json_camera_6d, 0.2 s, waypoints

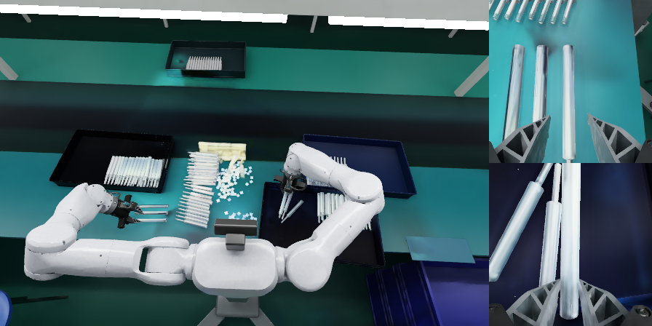R 197 144 1182, -7 68 73, -95 -27 16, 15. L -463 243 1106, 45 46 77, 2 85 -52, 35. Camera 1130, 2 -52 -85
{"right": {"position": [0.197, 0.144, 1.182], "rotation": [-0.308, 0.676, -0.669, -0.948, -0.273, 0.161], "gripper": 0.015}, "left": {"position": [-0.463, 0.243, 1.106], "rotation": [0.894, -0.251, -0.371, 0.024, 0.853, -0.521], "gripper": 0.035}}

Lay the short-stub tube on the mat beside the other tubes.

{"right": {"position": [0.191, 0.126, 1.148], "rotation": [-0.324, 0.675, -0.663, -0.942, -0.296, 0.159], "gripper": 0.000}, "left": {"position": [-0.438, 0.218, 1.076], "rotation": [0.900, -0.252, -0.355, 0.033, 0.854, -0.520], "gripper": 0.036}}
